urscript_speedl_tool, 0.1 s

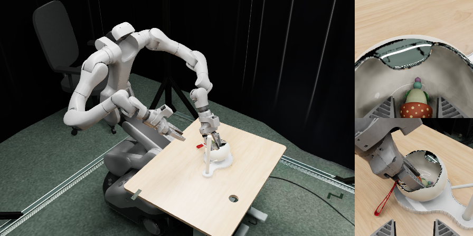R 22 1070 1394, 72 67 18, 24 0 -97, 42. L 217 1208 1432, 29 85 -44, -83 0 -55, 48. Camera 1257, 0 56 83, 100 0 0

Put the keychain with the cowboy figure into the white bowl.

speedl(in_tool([0.000, 0.000, 0.000, 0.00, 0.00, 0.00]), a=5) # right
rq_move(164) # right
speedl(in_tool([0.000, 0.000, 0.000, 0.00, 0.00, 0.00]), a=5) # left
rq_move(150) # left
